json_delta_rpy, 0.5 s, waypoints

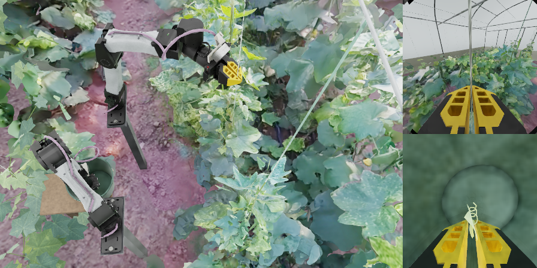R -145 -49 567, -3 11 -99, 93 36 1, 10. L 462 9 1225, 71 -70 -2, -70 -71 1, 3. Camera 324 -575 2046, 2 45 -89, 100 -8 -2

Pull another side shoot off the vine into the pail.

{"right": {"position": {"x": -3.3, "y": 5.7, "z": 3.6}, "rotation": {"roll": 1.8, "pitch": 1.1, "yaw": -1.0}, "grip": 0.32}, "left": {"position": {"x": 0.1, "y": 0.0, "z": 0.0}, "rotation": {"roll": -0.1, "pitch": 0.0, "yaw": 0.0}, "grip": 0.00}}
